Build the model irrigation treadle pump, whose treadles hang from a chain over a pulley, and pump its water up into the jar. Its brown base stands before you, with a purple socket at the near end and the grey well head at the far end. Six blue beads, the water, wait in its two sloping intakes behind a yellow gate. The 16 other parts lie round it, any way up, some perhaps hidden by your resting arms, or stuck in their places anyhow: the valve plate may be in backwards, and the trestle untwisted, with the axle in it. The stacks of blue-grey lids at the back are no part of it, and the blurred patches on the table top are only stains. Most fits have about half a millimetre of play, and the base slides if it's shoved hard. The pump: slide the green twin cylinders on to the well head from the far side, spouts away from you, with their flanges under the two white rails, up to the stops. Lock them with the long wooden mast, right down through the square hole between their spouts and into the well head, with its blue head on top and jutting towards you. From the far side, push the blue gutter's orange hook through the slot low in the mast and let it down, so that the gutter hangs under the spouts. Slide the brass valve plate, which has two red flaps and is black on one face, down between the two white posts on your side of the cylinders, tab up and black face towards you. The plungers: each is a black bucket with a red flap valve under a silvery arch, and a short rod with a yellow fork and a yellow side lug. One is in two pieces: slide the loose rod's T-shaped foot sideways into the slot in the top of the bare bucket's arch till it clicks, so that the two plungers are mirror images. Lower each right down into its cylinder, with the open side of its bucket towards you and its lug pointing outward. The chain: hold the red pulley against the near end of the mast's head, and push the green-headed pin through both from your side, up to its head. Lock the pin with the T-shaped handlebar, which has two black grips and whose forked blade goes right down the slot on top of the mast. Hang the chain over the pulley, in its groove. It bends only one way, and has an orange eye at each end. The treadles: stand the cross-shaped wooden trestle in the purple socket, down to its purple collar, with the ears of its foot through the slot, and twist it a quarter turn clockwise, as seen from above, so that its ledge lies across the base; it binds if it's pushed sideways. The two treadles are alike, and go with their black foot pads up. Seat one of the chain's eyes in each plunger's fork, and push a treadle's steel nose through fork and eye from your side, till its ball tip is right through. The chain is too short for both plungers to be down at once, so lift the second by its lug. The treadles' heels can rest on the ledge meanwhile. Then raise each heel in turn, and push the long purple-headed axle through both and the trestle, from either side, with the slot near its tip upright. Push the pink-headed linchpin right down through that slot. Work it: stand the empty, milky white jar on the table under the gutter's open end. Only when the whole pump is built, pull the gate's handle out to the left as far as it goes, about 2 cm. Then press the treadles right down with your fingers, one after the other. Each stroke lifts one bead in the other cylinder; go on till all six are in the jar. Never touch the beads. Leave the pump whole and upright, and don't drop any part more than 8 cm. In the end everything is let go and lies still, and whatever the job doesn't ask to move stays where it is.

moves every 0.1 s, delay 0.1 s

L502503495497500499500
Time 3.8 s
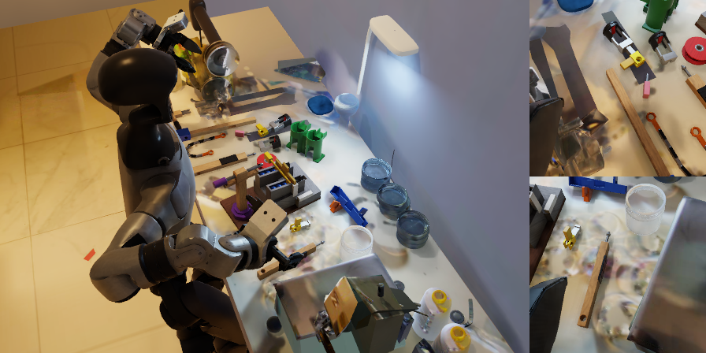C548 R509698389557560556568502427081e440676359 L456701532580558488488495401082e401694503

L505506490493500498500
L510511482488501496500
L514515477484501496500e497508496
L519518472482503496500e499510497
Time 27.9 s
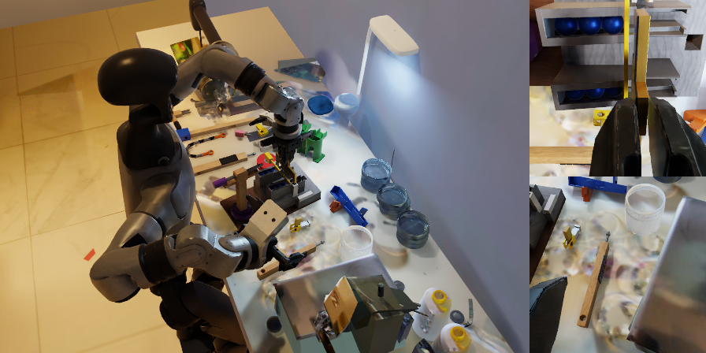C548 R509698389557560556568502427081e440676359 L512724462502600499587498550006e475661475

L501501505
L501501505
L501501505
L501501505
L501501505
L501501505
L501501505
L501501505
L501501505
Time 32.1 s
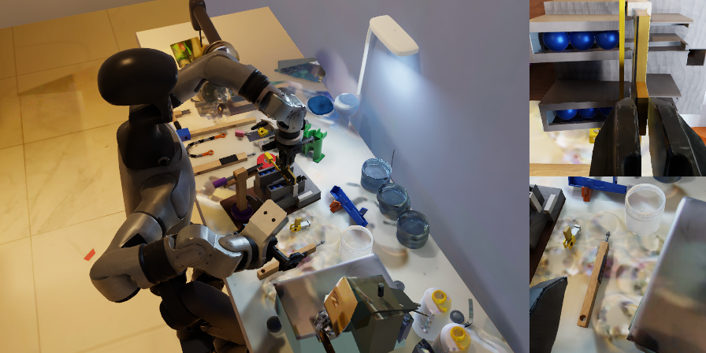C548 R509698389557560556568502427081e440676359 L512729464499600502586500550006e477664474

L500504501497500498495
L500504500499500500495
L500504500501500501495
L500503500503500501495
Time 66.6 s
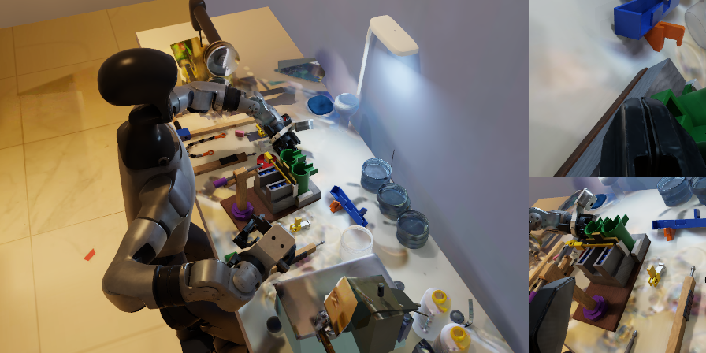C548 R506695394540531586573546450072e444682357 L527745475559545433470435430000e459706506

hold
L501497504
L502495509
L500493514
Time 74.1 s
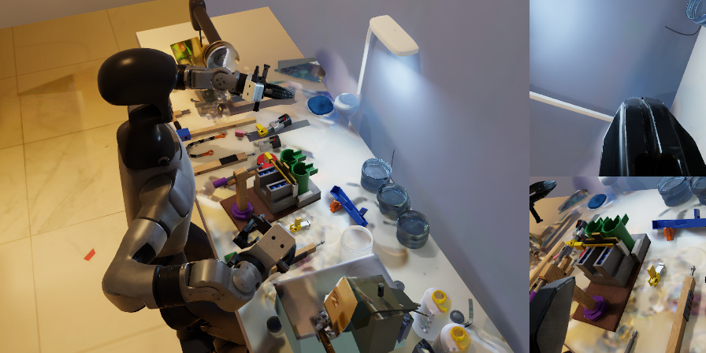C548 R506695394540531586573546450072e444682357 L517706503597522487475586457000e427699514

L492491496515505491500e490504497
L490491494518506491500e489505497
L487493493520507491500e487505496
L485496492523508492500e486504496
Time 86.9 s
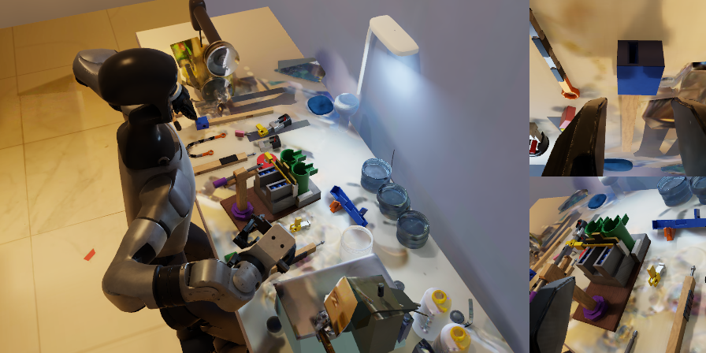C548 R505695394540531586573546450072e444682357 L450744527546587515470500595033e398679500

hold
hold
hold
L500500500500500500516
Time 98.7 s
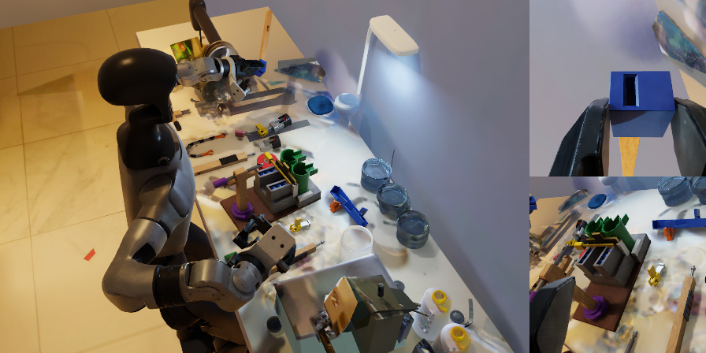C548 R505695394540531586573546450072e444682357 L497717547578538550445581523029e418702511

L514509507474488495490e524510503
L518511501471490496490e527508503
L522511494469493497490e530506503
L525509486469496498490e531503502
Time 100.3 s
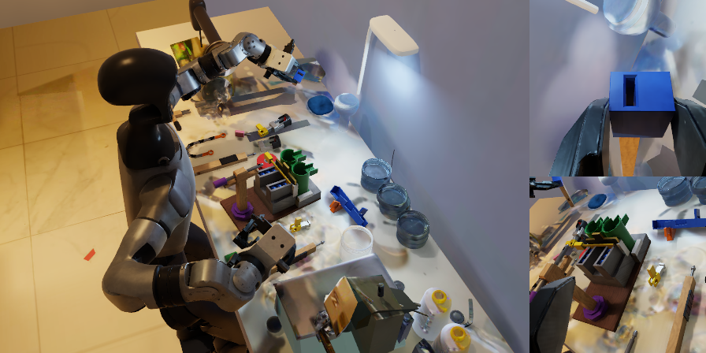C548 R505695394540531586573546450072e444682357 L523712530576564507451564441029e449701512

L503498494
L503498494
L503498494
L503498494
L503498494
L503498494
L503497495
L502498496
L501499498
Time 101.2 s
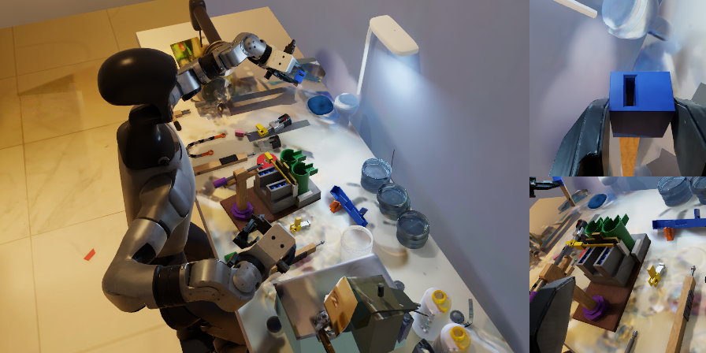C548 R505695394540531586573546450072e444682357 L524712529576564506450564442029e449701512

hold
L502499496498501500490e502499500
L505495489494502500490e506496499
L510490479488503500490e512492497
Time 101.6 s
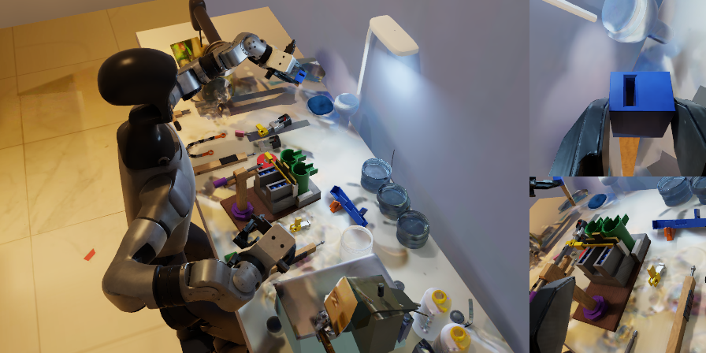C548 R505695394540531586573546450072e444682357 L524711528577564504450564442029e450700512

L514485469482505502490e518487496
L516480458477508503490e523482494
L514475449474510505490e524478491
L510470441472513507490e524474489
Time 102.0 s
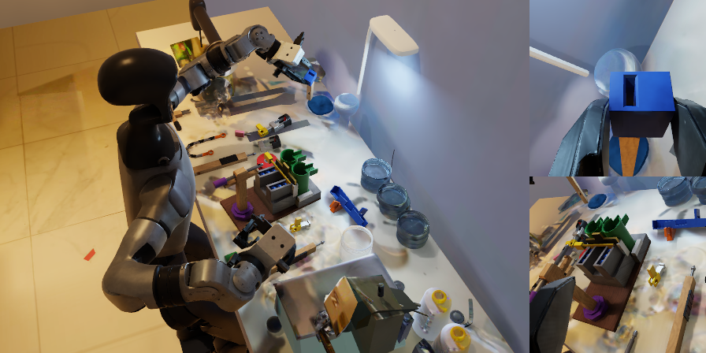C548 R505695394540531586573546450072e444682357 L530702516577562484445551434029e456694510

L504464435473515509490e523469487
L497460433474517511490e520466485
L489458433477517512490e516465484
L484459438479517512490e512467483
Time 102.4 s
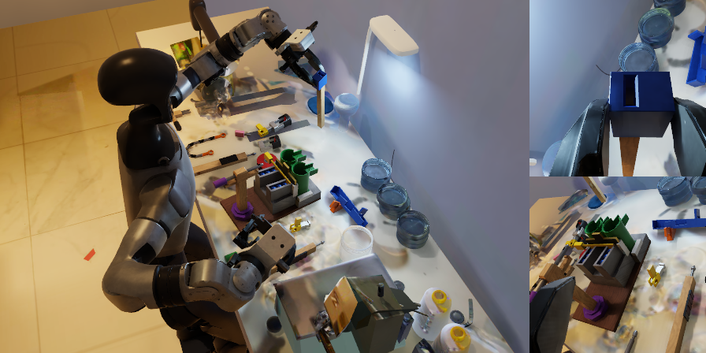C548 R505695394540531586573546450072e444682357 L532686492566557451429526435029e464683506

L480462445483516511490e508470484
L479468454486514510490e505474485
L482476466490510508490e502480489
L488486479493507506490e501488492
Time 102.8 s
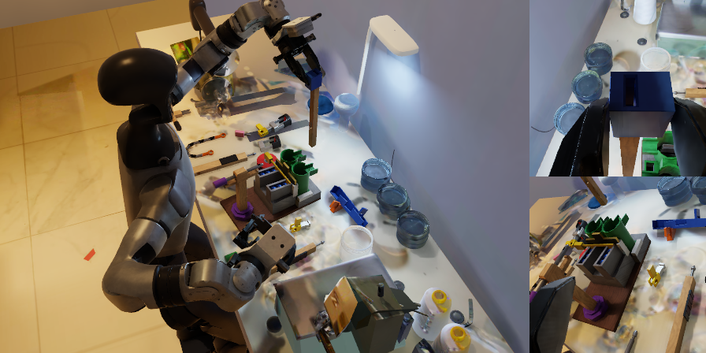C548 R505695394540531586573546450072e444682357 L525670473549551430416507446029e467672500

L495495490497503504490e501495496
L499500496499501503490
hold
hold
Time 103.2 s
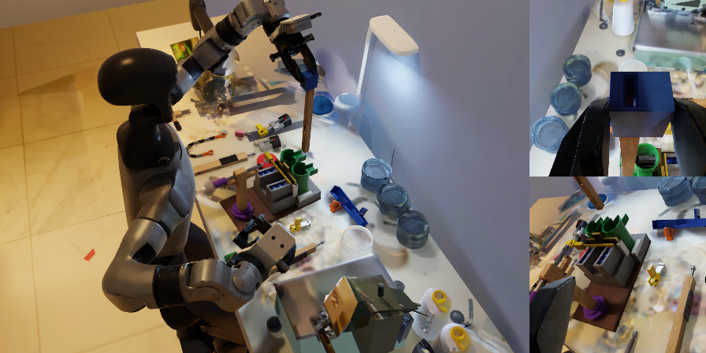C548 R505695394540531586573546450072e444682357 L523668469544550425413502450029e467669499

hold
hold
L500503500
L500505500
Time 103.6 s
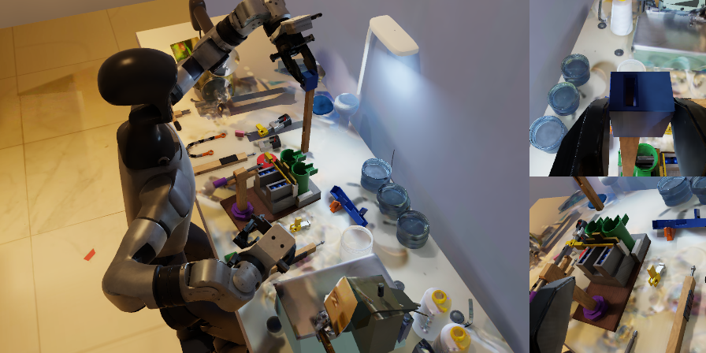C548 R505695394540531586573546450072e444682357 L523668469544550425413501450029e468669499

L500507500
L500506500
L499505500
L499505499
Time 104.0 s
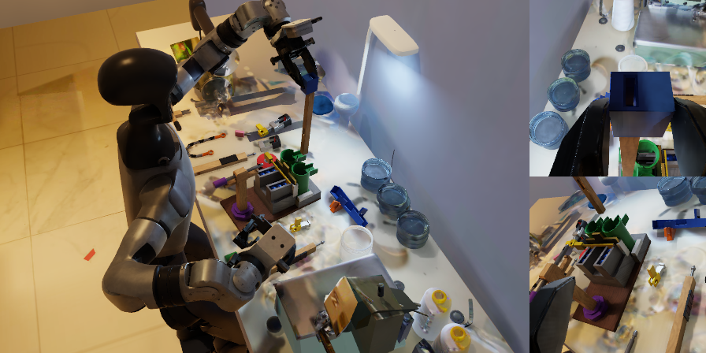C548 R505695394540531586573546450072e444682357 L523670469544551426414501449029e468671499

L499503499
Le495499504
Le495497503
hold
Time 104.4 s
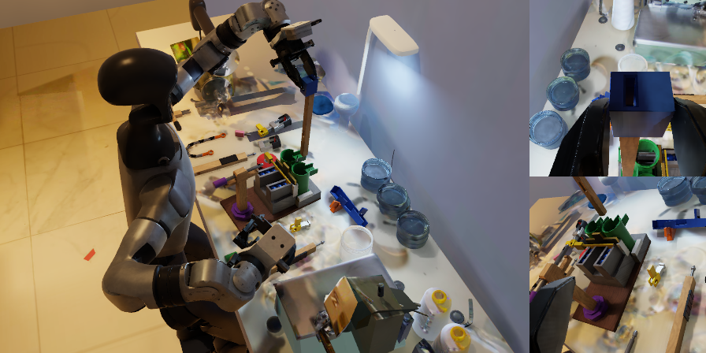C548 R505695394540531586573546450072e444682357 L523671469544551426414501449029e467671500

hold
hold
L500498501
hold
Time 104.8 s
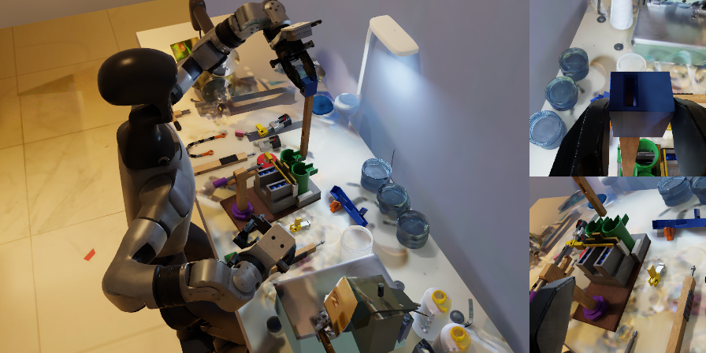C548 R505695394540531586573546450072e444682357 L523672469544551426413501450029e466671501

hold
hold
hold
L500502500499500499490
L500505499
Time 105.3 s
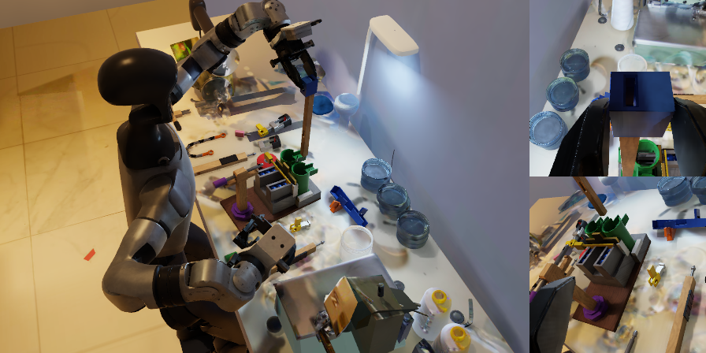C548 R505695394540531586573546450072e444682357 L523672469544550426414501450029e466671501

L500511499
L499515498
L499517498
L499517498
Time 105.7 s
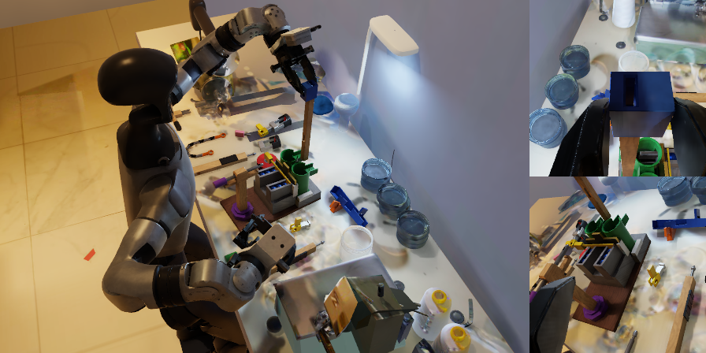C548 R505695394540531586573546450072e444682357 L523676470545550426414501449029e466675503

L499515498
L499513498
L499510498
L499505498
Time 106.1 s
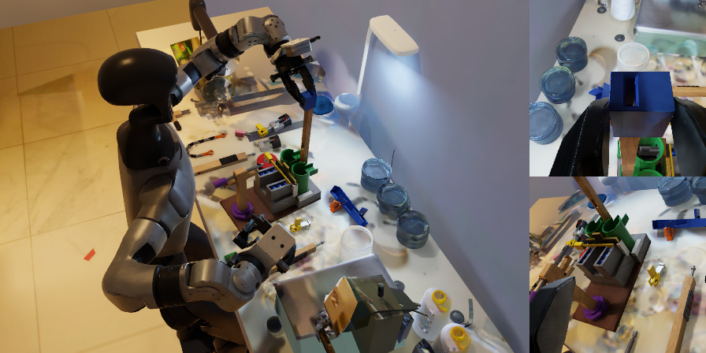C548 R505695394540531586573546450072e444682357 L523682470544550426414501449029e465679505

L499503499
L499504499
L500505499
L500505499
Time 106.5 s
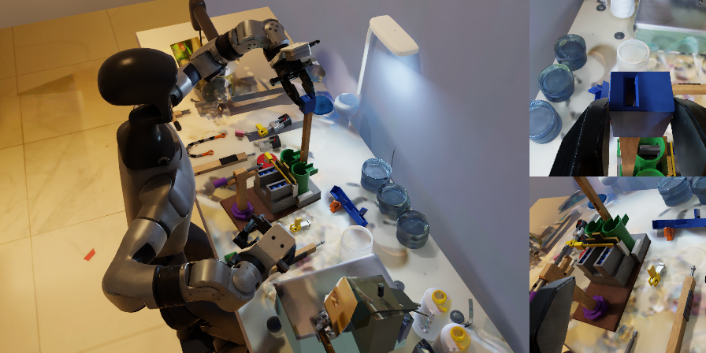C548 R505695394540531586573546450072e444682357 L523684469544550426414501449029e464681505

L500505499
L499505499
L499502500
hold
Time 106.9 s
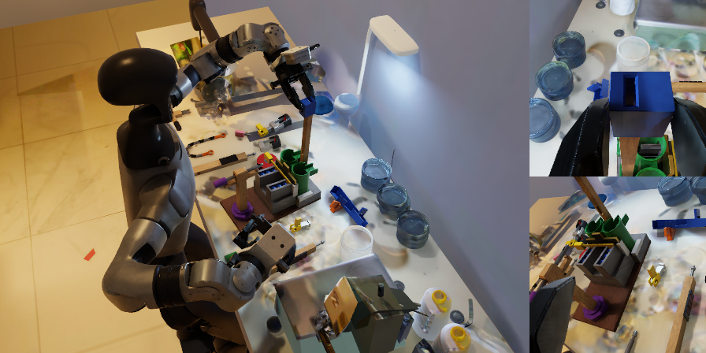C548 R505695394540531586573546450072e444682357 L523686469544550426414501450029e464682506

hold
hold
hold
L500502499
L500504499
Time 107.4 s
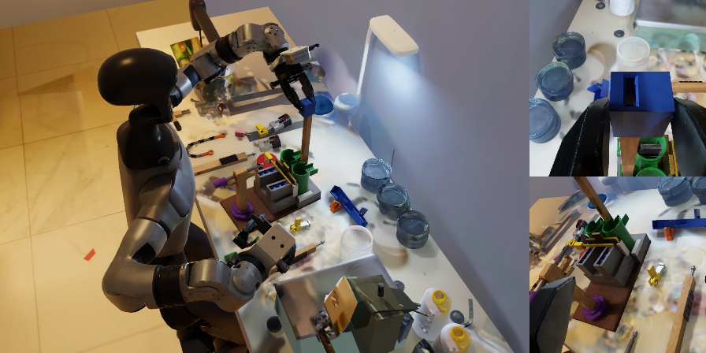C548 R505695394540531586573546450072e444682357 L523687469544550425414501450029e464682506

L500503499
hold
hold
hold
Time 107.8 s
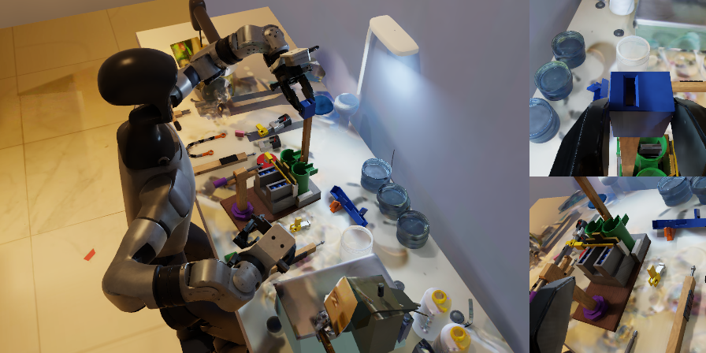C548 R505695394540531586573546450072e444682357 L523687469544550425414501450029e464683506

L500502500
L500505500
L500505500
L500505500
L500505500
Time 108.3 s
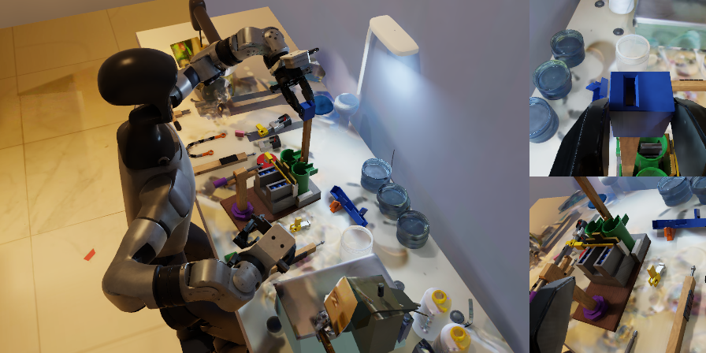C548 R505695394540531586573546450072e444682357 L523689469544549425413501450029e464684507

L500505500
L500505500
L500506500
L500505500
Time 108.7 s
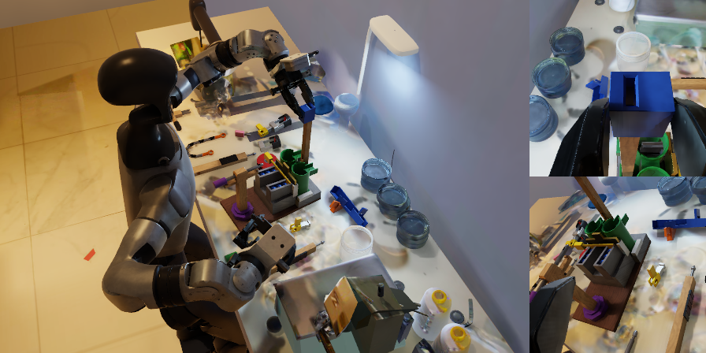C548 R505695394540531586573546450072e444682357 L523691469544550425414501450029e463686507

L500505500
L500505500
L500505500
L500504500
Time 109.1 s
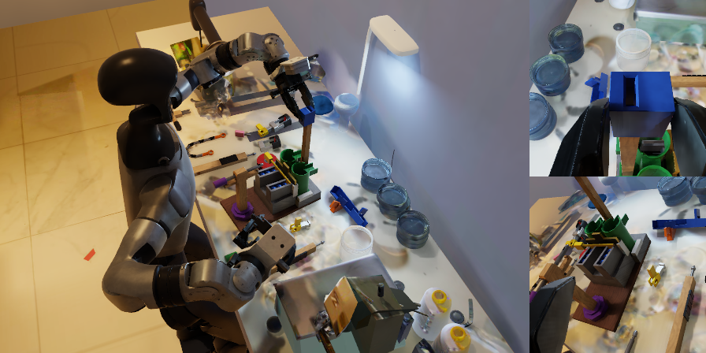C548 R505695394540531586573546450072e444682357 L523693469544550425414501450029e463687507

L499505500
L499505500
L500505500
L500505500
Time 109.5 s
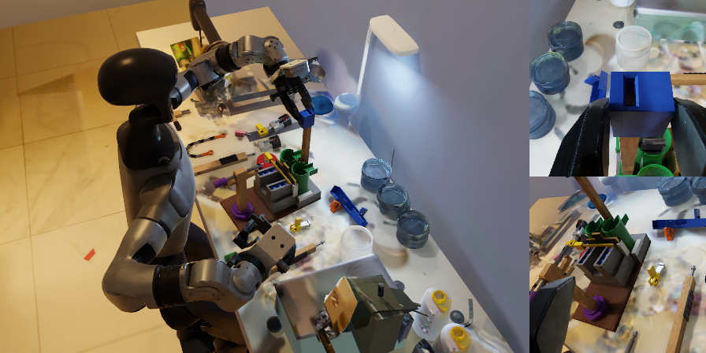C548 R505695394540531586573546450072e444682357 L523695469544549425414501450029e463688507

L500505500
L500505500
L500505500
L500505500
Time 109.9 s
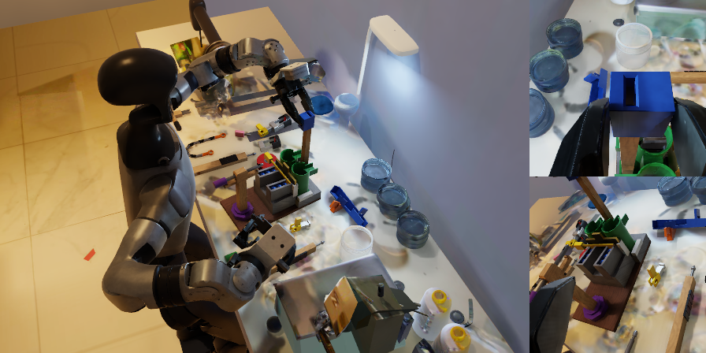C548 R505695394540531586573546450072e444682357 L523697469544549425414501450029e462689508

L500505500
L500506500
L500505500
L500505500
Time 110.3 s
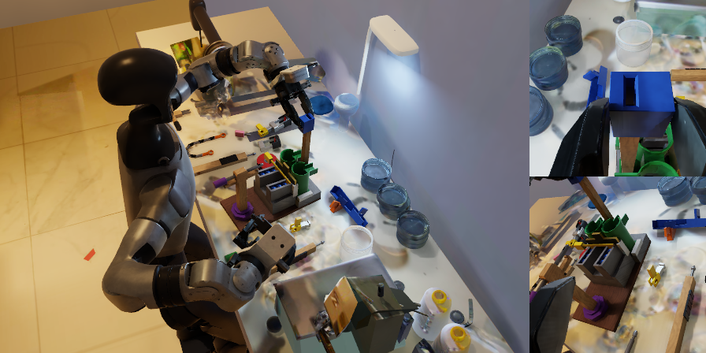C548 R505695394540531586573546450072e444682357 L523699469544549425414501450029e462691508

L500505500
L500506500
L500504500
L500503500
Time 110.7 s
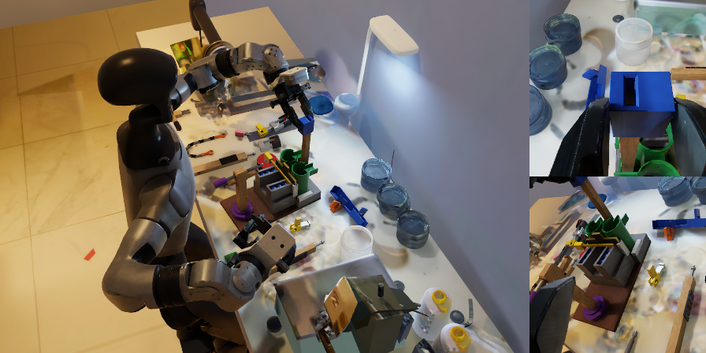C548 R505695394540531586573546450072e444682357 L523700469544549425413501450029e461691508

L500503500
L500503500
L501503501
L501503501
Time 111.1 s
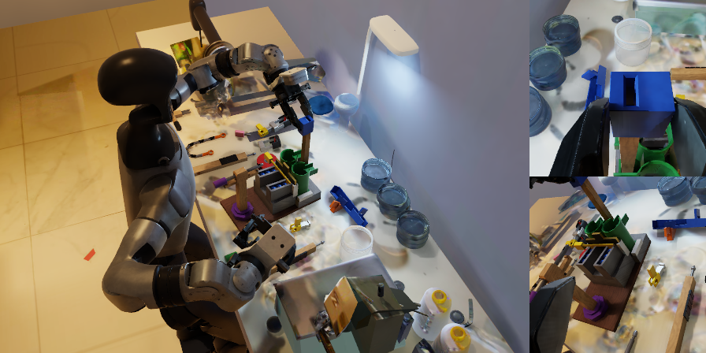C548 R505695394540531586573546450072e444682357 L523700469544549425413502450029e461692508

L501503501
L501503501
L501503501500499500518
L501503501500499500518
L496498508500500501514
L491490514
L490489519502500501500
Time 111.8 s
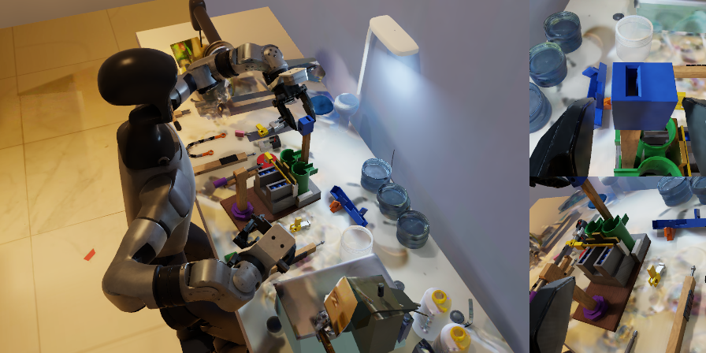C548 R505695394540531586573546450072e444682357 L522700471544549425414501450046e461692509

L491491519503499501500
L495504517508498504500
L499516517513497507500
L500526519518496509500
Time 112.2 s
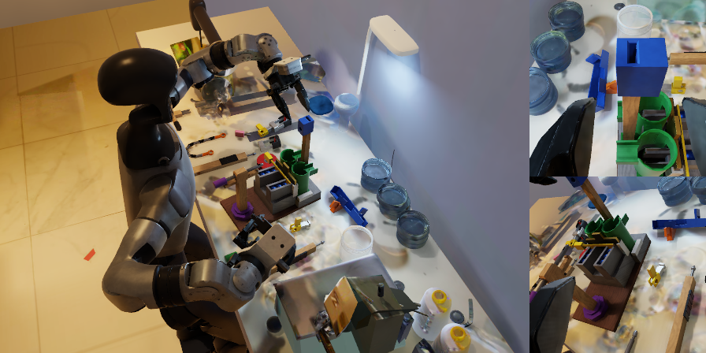C548 R505695394540531586573546450072e444682357 L520699476543554428414502450046e458689510

L499532524520494510500
L495535528521494511494
L493534530521495511494
L491532531521496510494
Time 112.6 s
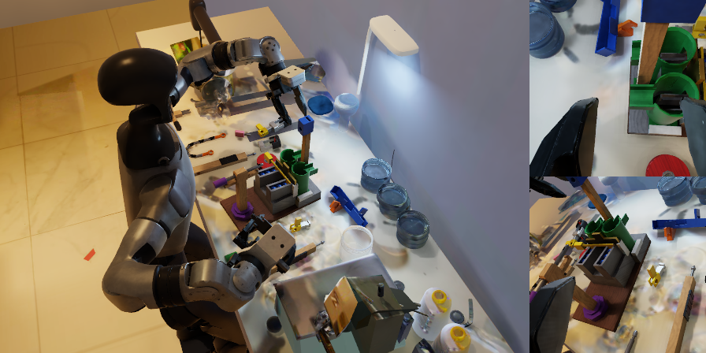C548 R505695394540531586573546450072e444682357 L519709484539574445416503446042e458687510

L490531531520497510500
L492522523514498507500
L491520523514498507500
L489522528515498507500
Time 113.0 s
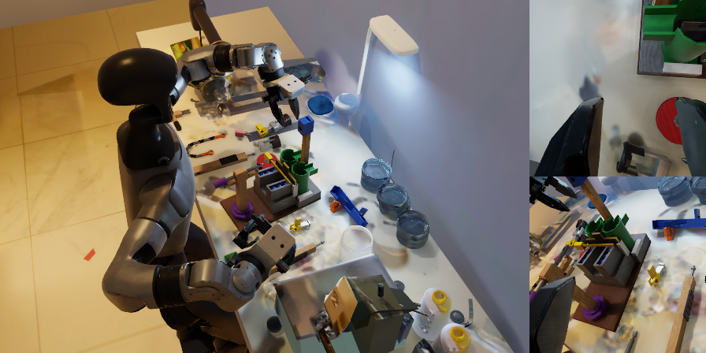C548 R505695394540531586573546450072e444682357 L515719493531587462417505444038e457686510

L489520526514498507500
L488520527514498507500
L485522529515498508500
L485521528514498507500
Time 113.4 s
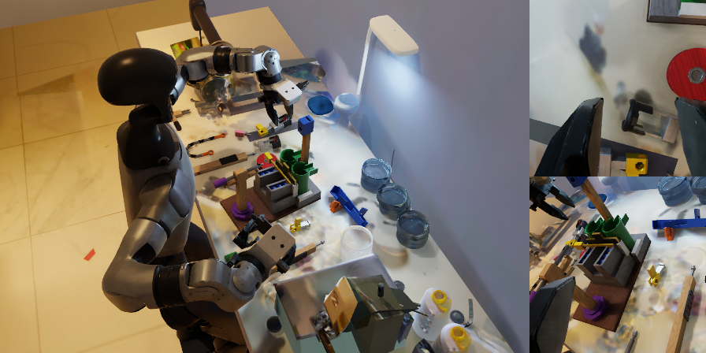C548 R505695394540531586573546450072e444682357 L511726501524594477418507444038e456686511

L484521529514499507500
L482521531515499508500
L483519530514499508500e495497502
L483517528513499507500
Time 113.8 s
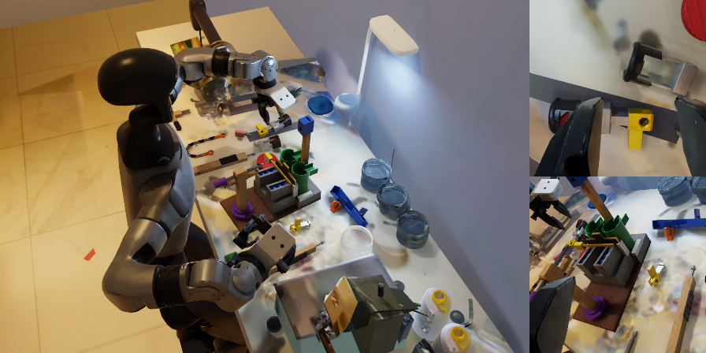C548 R505695394540531586573546450072e444682357 L505734511515599493417508444038e454687512

L484516524511498507500
L486514521509498506500
L489511518508499505500
L492506514506499503500
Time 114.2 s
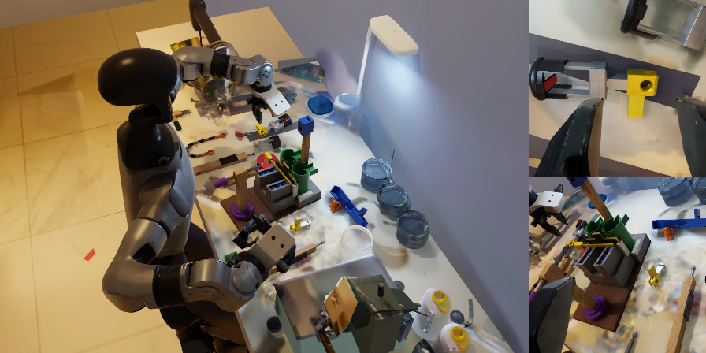C548 R505695394540531586573546450072e444682357 L500739517507600504417508445038e453687512

L493505513505499502500
L493504512505499502500
L494505511504499502500
L495504510504499502500
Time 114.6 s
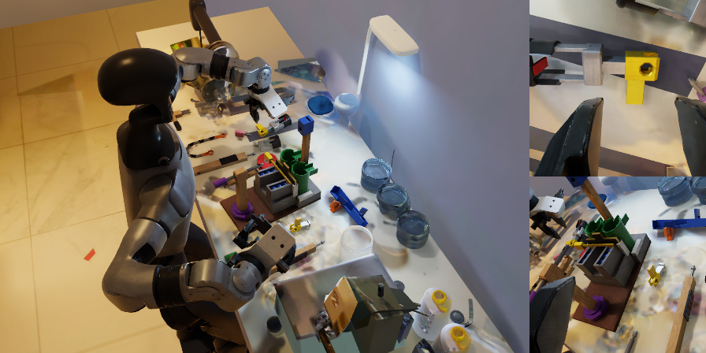C548 R505695394540531586573546450072e444682357 L498741520505600508417508445038e452687513

L495504509504499502500
L495503510504499501500
L495503510504499501500
L495503510504499502500
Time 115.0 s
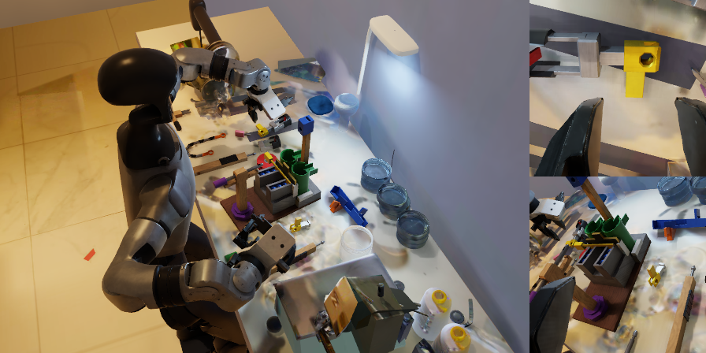C548 R505695394540531586573546450072e444682357 L497742522503599511417509445038e452687513

L497502507503499501500
L498501506
L499500505
L499500504
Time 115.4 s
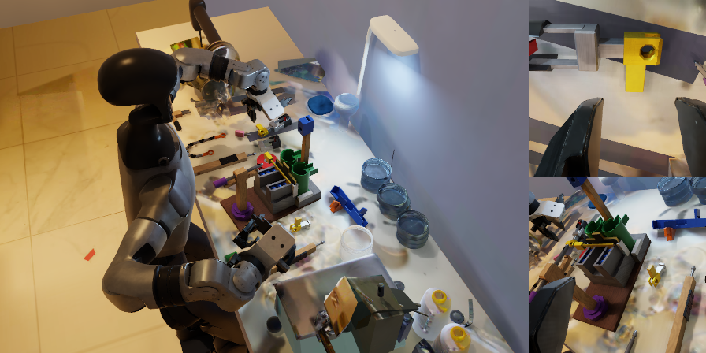C548 R505695394540531586573546450072e444682357 L496743523502599513416509446038e452688513

L499500504
L498500505
L498500504
L499500504
L499500504
L499500504
L499500504
L499500504
L499500504
L499500504
L499500504
L499500504
L499500503
L499500503
L499500503
L499500503
L499500503
L499499503
L499499502
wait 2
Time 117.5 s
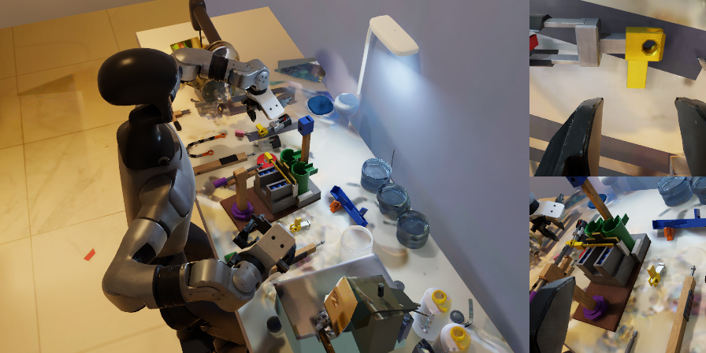C548 R505695394540531586573546450072e444682357 L496743524502599514417509446038e451688513

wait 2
L500508502
L500515503500501501500
L500514503
L501512502
L501511501
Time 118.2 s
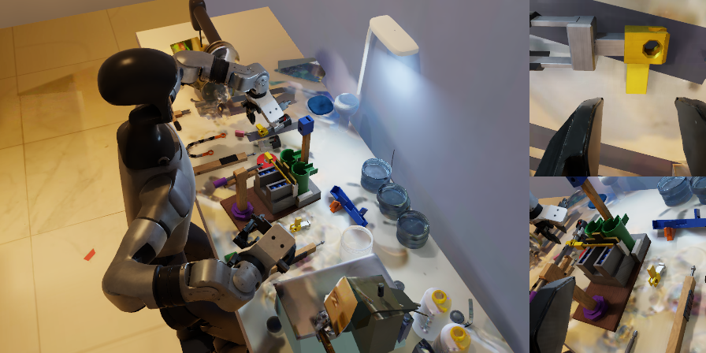C548 R505695394540531586573546450072e444682357 L495747525501599514417509446038e452690513

L501511500
L501507500
L501507500
L501507499
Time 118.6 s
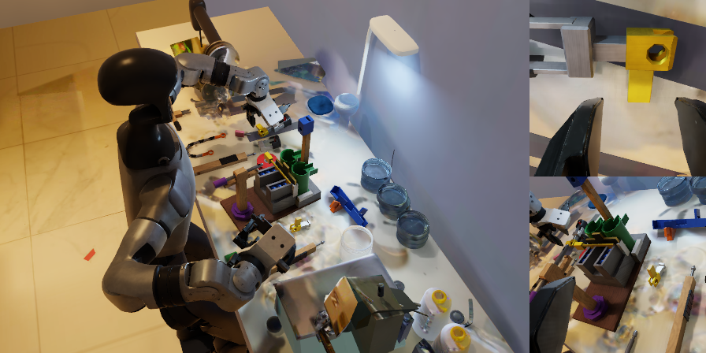C548 R505695394540531586573546450072e444682357 L496750526502599514417509446038e452691513

L501508499
L500507499
L500507499
L500506499
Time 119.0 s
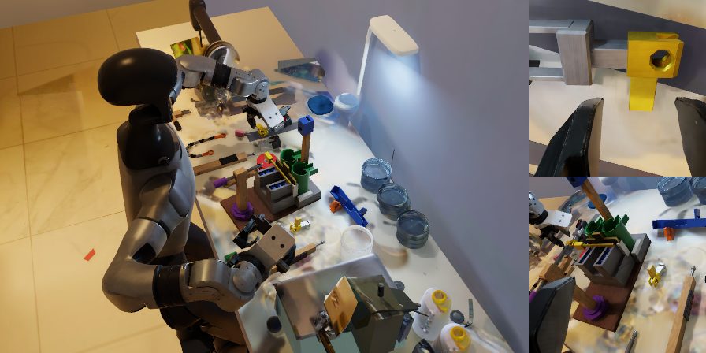C548 R505695394540531586573546450072e444682357 L496752526502599515416509446038e453692512

L501504499499501500462
L500502498499501500462
L500501498499501500479
L500501498499500500487
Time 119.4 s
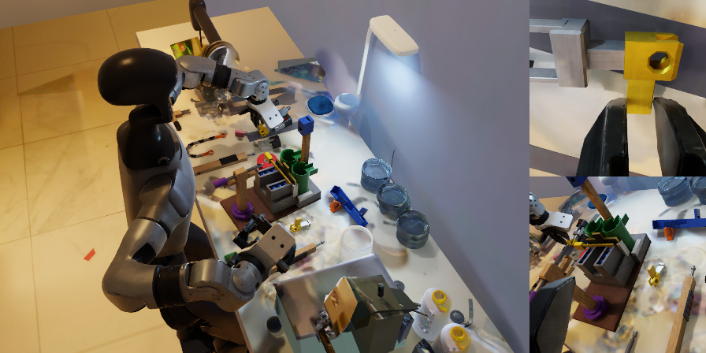C548 R505695394540531586573546450072e444682357 L496753526502599515416509446014e453693512

L500501498499500500487
L500502498499500500487
L500501498
L500501498
L500501498
L500501498
L500501498
L500501498
L500501498
hold
L500501498
L500501498
L500501498
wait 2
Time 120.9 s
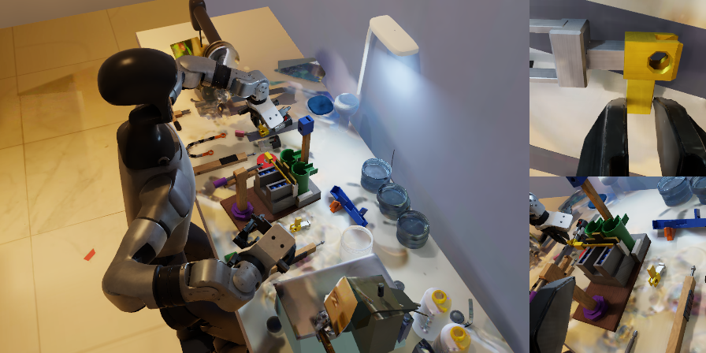C548 R505695394540531586573546450072e444682357 L496753526502599514416510446013e453692512

R508498507503500499500 L500492499
R515497514506500498500 L500483499
R521494523512499497500 L503474498500502499490
R525493527515499497500 L506470496499503497490
R519495520512499498500 L506478496499502498490
